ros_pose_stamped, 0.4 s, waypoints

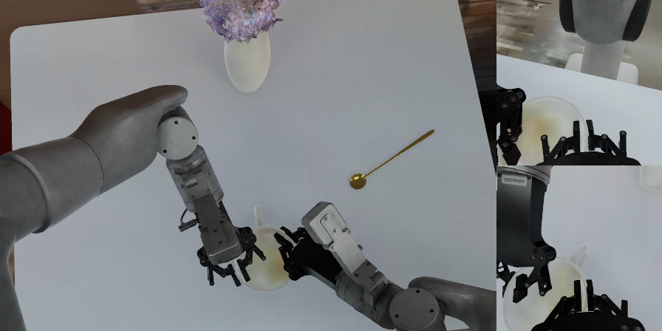R 285 -47 63, 57 56 -60, 64 -76 -11, 6. L 236 28 58, -75 -28 -60, -34 94 -2, 8. Camera 165 22 1010, 24 -3 -97, -11 -99 0
right_pose: {position: {x: 0.2850, y: -0.0471, z: 0.0632}, orientation: {x: -0.848, y: -0.282, z: -0.404, w: 0.197}}
right_gripper: {position: 0.0062}
left_pose: {position: {x: 0.2361, y: 0.0278, z: 0.0582}, orientation: {x: 0.149, y: -0.882, z: 0.084, w: 0.439}}
left_gripper: {position: 0.0080}

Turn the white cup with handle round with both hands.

right_pose: {position: {x: 0.2927, y: -0.0368, z: 0.0650}, orientation: {x: -0.793, y: -0.410, z: -0.370, w: 0.256}}
right_gripper: {position: 0.0000}
left_pose: {position: {x: 0.2231, y: 0.0201, z: 0.0604}, orientation: {x: 0.287, y: -0.847, z: 0.152, w: 0.422}}
left_gripper: {position: 0.0000}
